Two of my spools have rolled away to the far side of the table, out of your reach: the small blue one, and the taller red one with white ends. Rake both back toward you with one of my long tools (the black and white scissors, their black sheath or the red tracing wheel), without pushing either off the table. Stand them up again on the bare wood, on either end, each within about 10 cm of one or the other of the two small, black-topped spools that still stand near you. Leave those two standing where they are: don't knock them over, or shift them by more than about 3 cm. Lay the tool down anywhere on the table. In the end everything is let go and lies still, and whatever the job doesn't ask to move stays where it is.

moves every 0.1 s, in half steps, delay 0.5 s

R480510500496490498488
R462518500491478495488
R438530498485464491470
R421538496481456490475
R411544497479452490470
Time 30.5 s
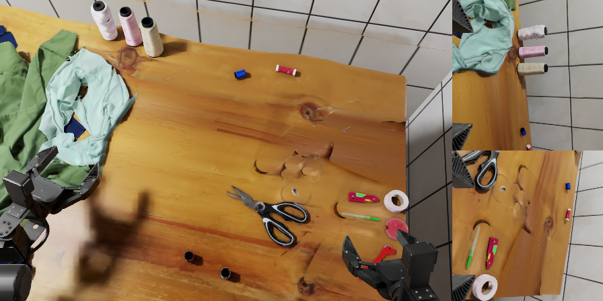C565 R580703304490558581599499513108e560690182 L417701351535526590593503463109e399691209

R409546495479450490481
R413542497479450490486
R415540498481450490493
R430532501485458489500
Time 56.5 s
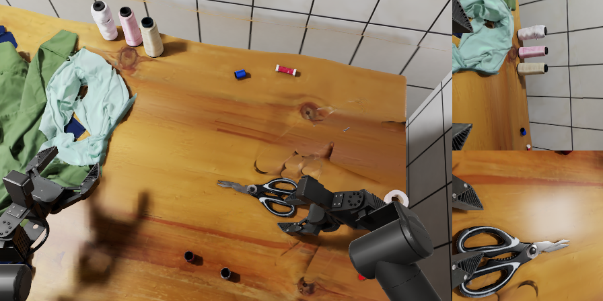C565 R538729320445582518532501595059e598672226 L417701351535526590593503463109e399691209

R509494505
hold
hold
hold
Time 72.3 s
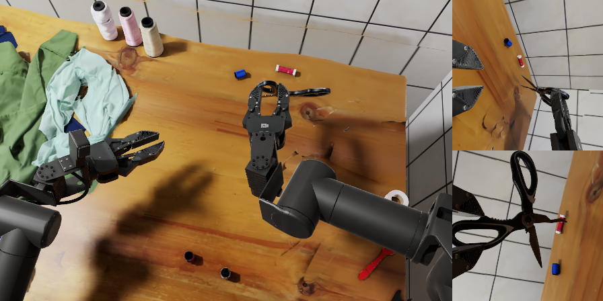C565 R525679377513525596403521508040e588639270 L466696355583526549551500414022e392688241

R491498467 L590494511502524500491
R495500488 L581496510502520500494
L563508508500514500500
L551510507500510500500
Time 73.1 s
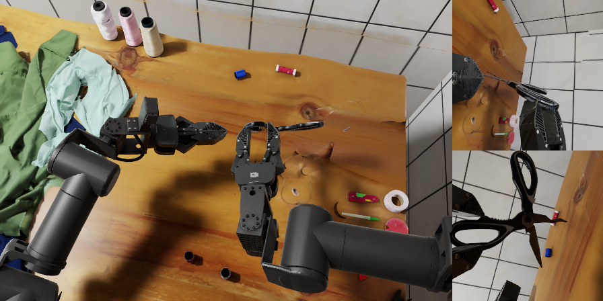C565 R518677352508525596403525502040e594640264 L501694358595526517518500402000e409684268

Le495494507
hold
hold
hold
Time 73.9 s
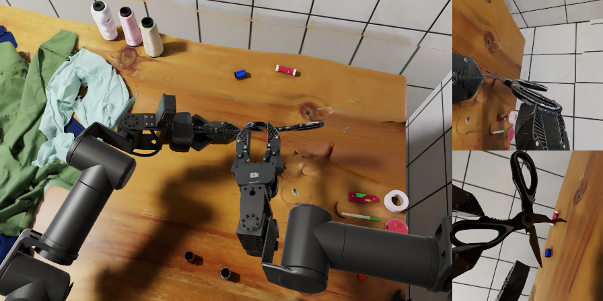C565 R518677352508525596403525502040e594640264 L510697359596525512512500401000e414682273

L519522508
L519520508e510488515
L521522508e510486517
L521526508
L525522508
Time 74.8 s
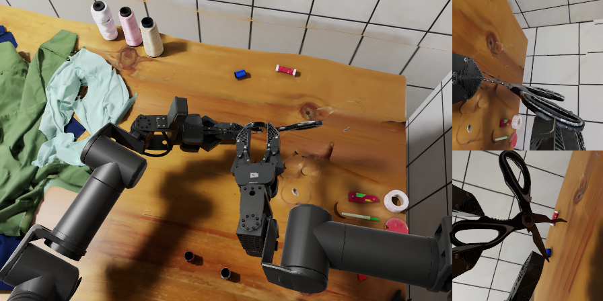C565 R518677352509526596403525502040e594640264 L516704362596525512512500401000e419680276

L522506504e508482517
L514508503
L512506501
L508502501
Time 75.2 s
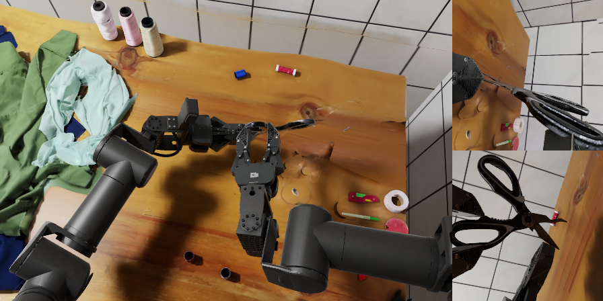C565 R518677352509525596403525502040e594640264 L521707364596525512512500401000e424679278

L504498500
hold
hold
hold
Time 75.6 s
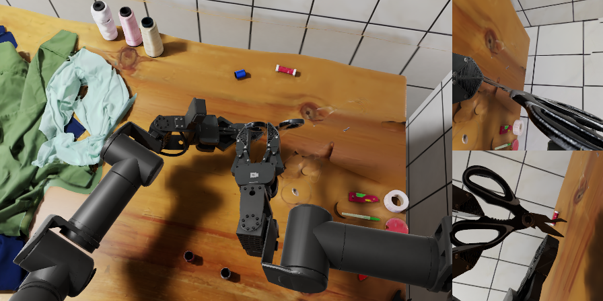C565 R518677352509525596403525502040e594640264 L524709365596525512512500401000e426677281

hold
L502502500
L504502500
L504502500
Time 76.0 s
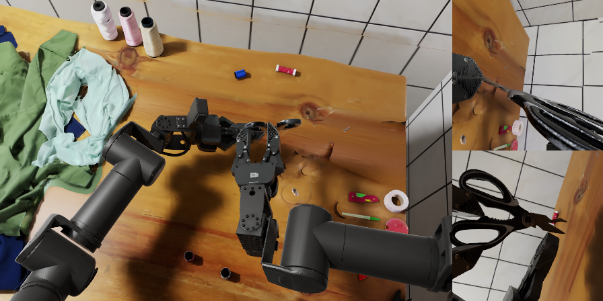C565 R518677352508525596403525502040e594640264 L525709365596525512512500401000e427677281

L504500500
L490496499e481492506
L476490498e466494503
L464492498
L465490493
L477498494
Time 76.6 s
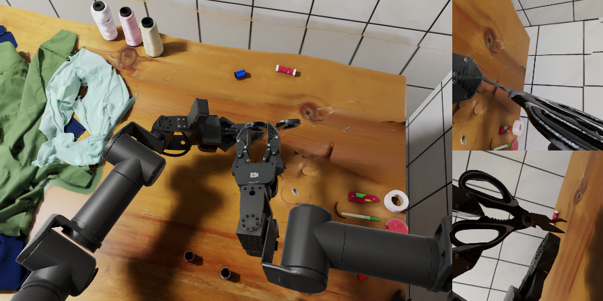C565 R518677352508525596403525502040e594640264 L525709365596526512512500401000e426677281

L490500499
hold
hold
R504502524500502500490 L477496494498496500514
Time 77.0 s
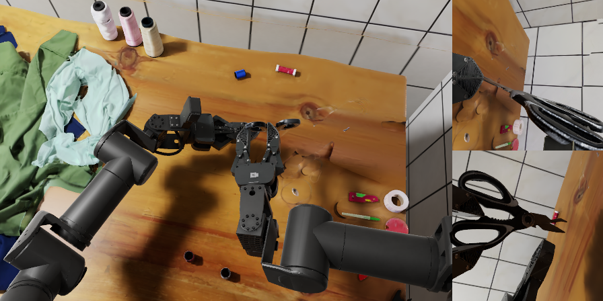C565 R518677352508525596403525502040e594640264 L521707364596525512512501401000e422676281

R509504547 L455490492498492500508
R518506577502504498490 L423486490500486500516
R521508592502506498490 L406480485502482500511
R524508602502508500490 L392482483500478502520
R525506606500506500490 L392482481500476500515
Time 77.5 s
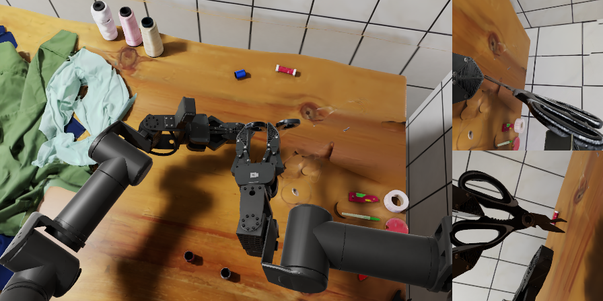C565 R518677352508525596403525502040e594640264 L519707364596526512512501401000e419676280

R525508608500506500490 L390486481502472500523
R525506608502508500490e453514531 L388494481500470502517
R525508606502508500490e447516531 L385500479500468502523
R525514604498506500490 L385502479500464502516e438494406
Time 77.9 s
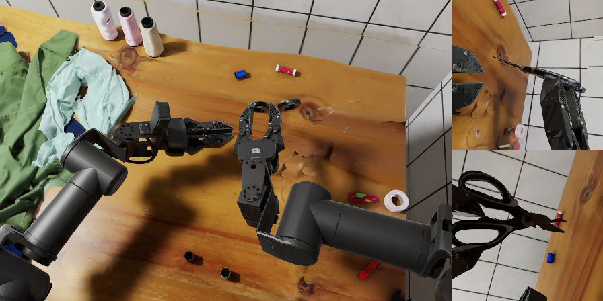C565 R520679368510525596403526504040e589640268 L503703362594526523523500403016e403679271

R526516602498506498490 L387508477500462500523e448492403
R526510602500508498490 L387508477500462500517
R522506594502506498490 L383508480498462502524
R521504586502506500490 L385506479500462502517
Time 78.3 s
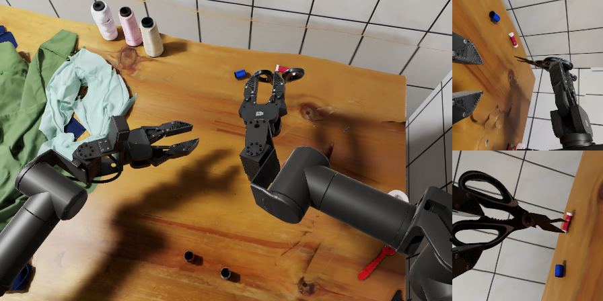C565 R524679390513524596404525507040e580641274 L480700360587526542543501410040e386678256

R519502564 L385504479500462502523
R515502547 L385508477498464500516
R511500525 L389504479500464500522e498494422
R509498509 L392506481500464502516e508502425
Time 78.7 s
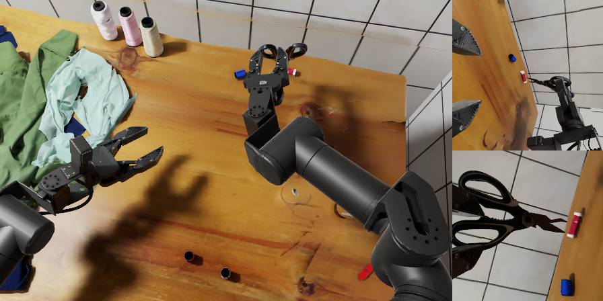C565 R528683408516525595404526509040e569642280 L460700357574526562564502423062e376676241

R504498502 L412506483500470502517
L428504487500478502511
L463502494500488500506
L486500497
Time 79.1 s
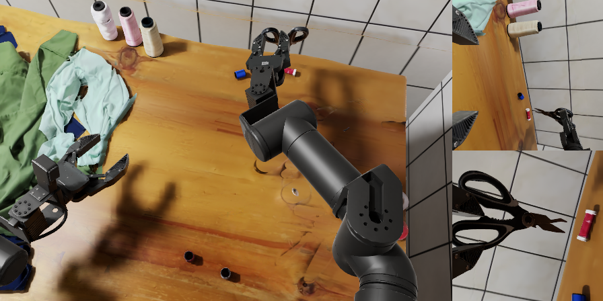C565 R530684422518524595404526511040e554642284 L434700354552526581584503445089e370670223

L500498500
hold
hold
hold
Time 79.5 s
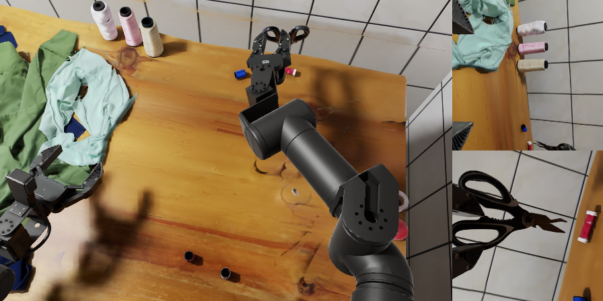C565 R530683422518524595404526512040e552642284 L418701351536526589592504462107e371670213

hold
R500514500
R500526500
R500542498
R500548496
R499540492
R499532486
R498518476
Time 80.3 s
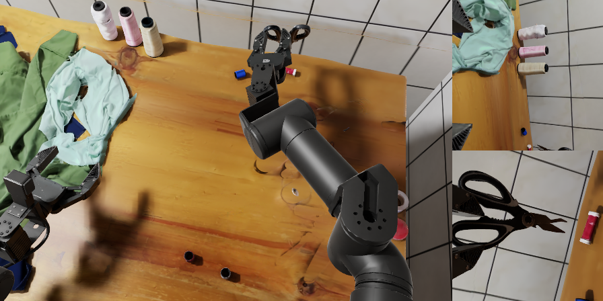C565 R531684423519524595404525512040e552643284 L417701351535526590593504463109e371671212

R499512470
R496508464
R496510460
R495510454
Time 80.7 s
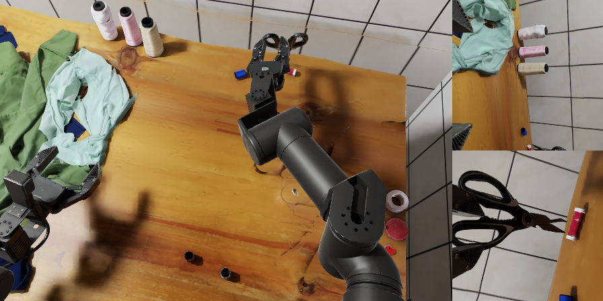C565 R531690422519524595404526512040e550646284 L417701351535526590593504463109e371671212

R497510450
R495510448
R495510448
R495510454
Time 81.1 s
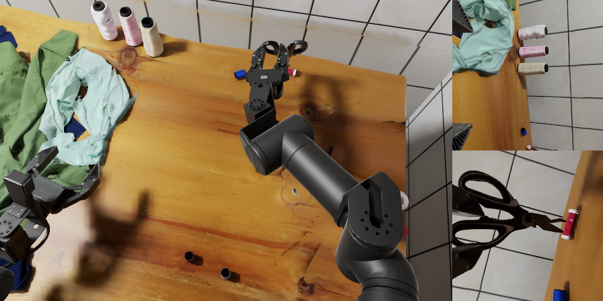C565 R530691416519523595404526513040e557647282 L417701351535526590593504463109e371671212

R498510462
R500510478
R501510490
R502508496
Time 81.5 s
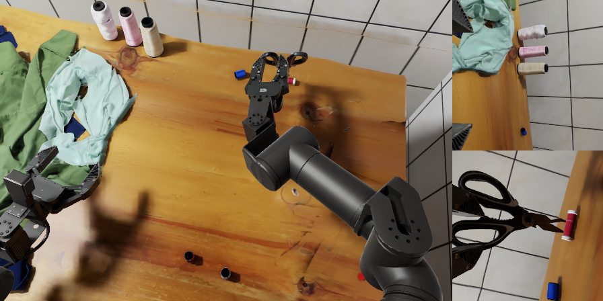C565 R529690407519523595404526513040e566647279 L417701351535526590593504463109e371671212

R502508498
R502508498
R502508498
R500506498
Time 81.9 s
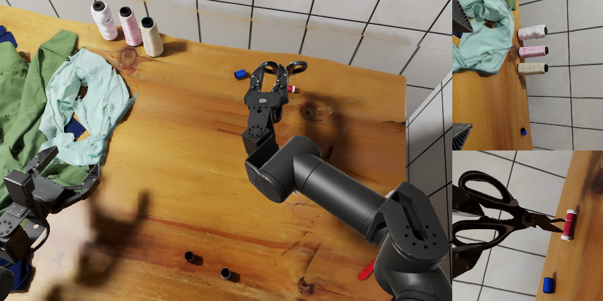C565 R529691402518524595404525512040e571647277 L417701351535526590593504463109e371671212

hold
hold
hold
hold
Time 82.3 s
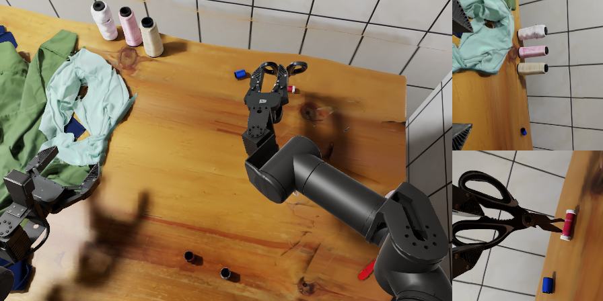C565 R529691402518524595404526512040e571647277 L417701351535526590593504463109e371671212

R501500488
R502500478500496500490
R502502464500492500490
R506502455500488500490
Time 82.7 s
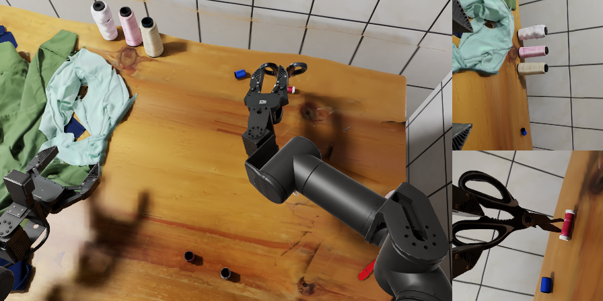C565 R529692401518524595404526512040e571647277 L417701351535526590593504463109e371671212

R505500445500486500490
R508498437500484500490
R507498431500482500490
R513498428500482500490
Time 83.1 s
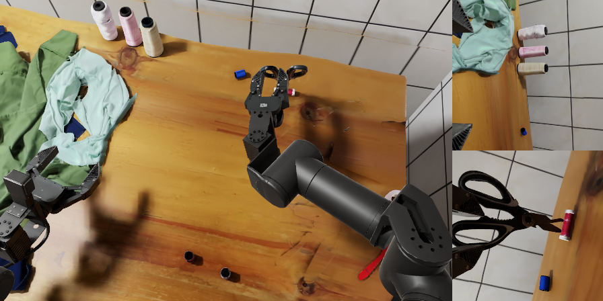C565 R529692398517524596404526510040e575647276 L417701351535526590593504463109e371671212

R515498426500482500490
R519498428500482502490
R521498428500480502490
R523498429500482500490
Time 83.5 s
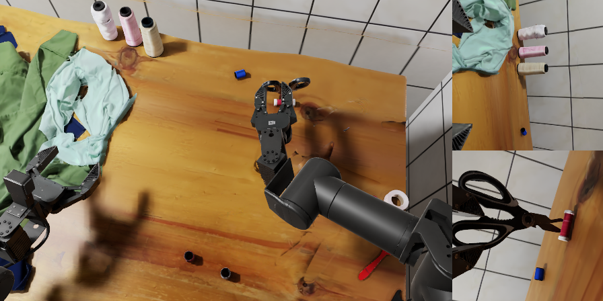C565 R530692389508524597404526502040e584646270 L417701351535526590593504463109e371671212

R525500433500484500490
R522498439500484500490e539492432
R523498449500488500490
R520498458500492502490
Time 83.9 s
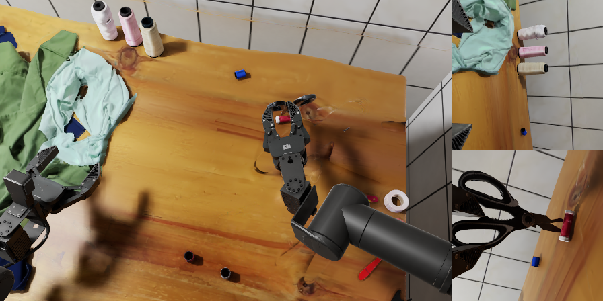C565 R532692374495525597404526489040e597643259 L417701351535526590593504463109e371671212

R511494471
R508498479
R501496490
R500498496
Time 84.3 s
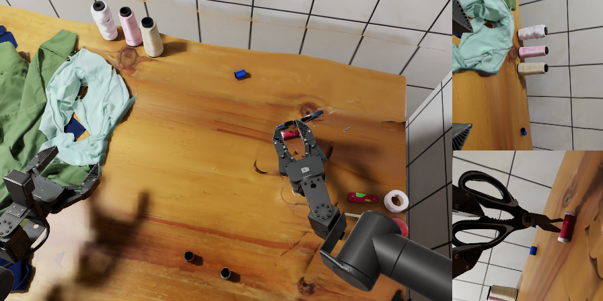C565 R537693360482525595407527475040e607640245 L417701351535526590593504463109e371671212

R498496500
hold
R498496500
hold
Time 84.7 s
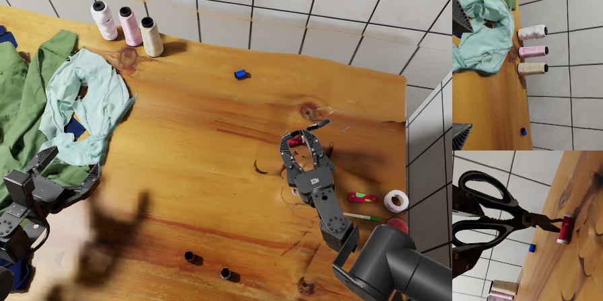C565 R539692354479525595407526473040e610639239 L417701351535526590593504463109e371671212

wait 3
R496484504
R495470511
R481456534
R469452553502502500490
R448458578504504500490
R437468595
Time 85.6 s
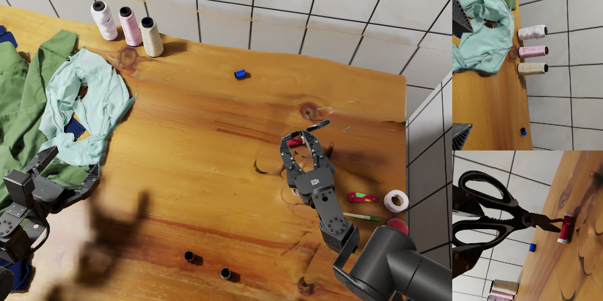C565 R539692354479525594407526472040e610638239 L417701351535526590593504463109e371671212

R428478602502504500490
R430482606
R426486606502504500490
R430492608500506500490e406524580
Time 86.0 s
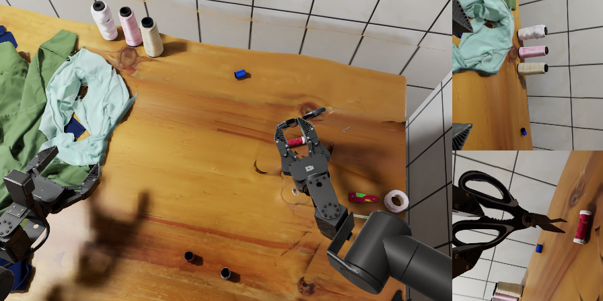C565 R535686361480525595407526474040e607638245 L417701351535526590593504463109e371671212

R430498604500506500490e397524573
R432504601500506502490
R437510591
R442508582500504500490
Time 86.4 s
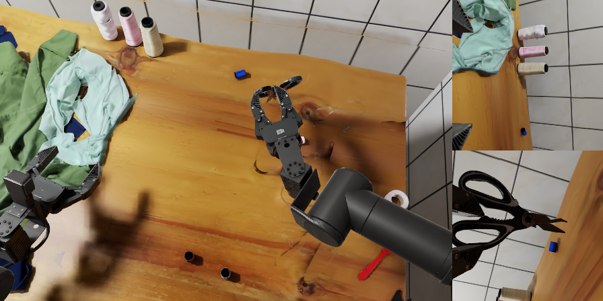C565 R522683381483524596406526477040e594640263 L417701351535526590593504463109e371671212

R460502562
R468498545
R488496525
R495494511
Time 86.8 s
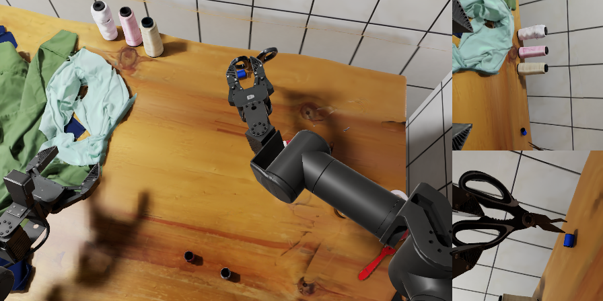C565 R510683399487524596405526480040e576644276 L417701351535526590593504463109e371671212

R500494504
R498494502
R496494500
R496494502
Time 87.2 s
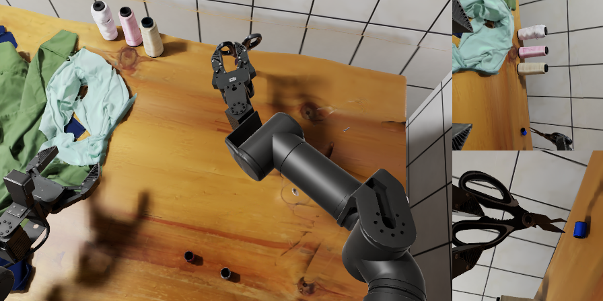C565 R501685412488525596405526482040e559645282 L417701351535526590593504463109e371671212

R498496500
hold
hold
hold
hold
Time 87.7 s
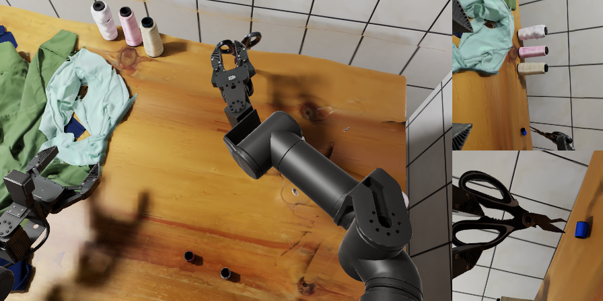C565 R501685413488525596405526482040e557645283 L417701351535526590593504463109e371671212

R500512502
R498524504500502500490
R496540502
R496548498
R499538490
R502530482
